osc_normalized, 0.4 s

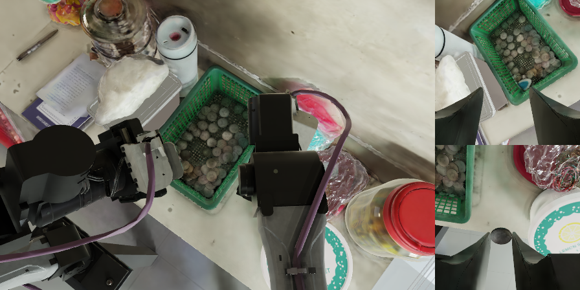R 298 -7 181, 27 6 -96, 19 -98 -1, 24. L 235 160 275, 79 -25 -56, -51 -78 -37, 52. Camera 169 -12 795, 24 18 -95, 57 -82 -1

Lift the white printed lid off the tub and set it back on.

[-0.077, -0.326, 0.059, -0.022, 0.013, 0.302, 0.51, -0.060, -0.148, -0.064, 0.103, -0.187, -0.233, -0.06]
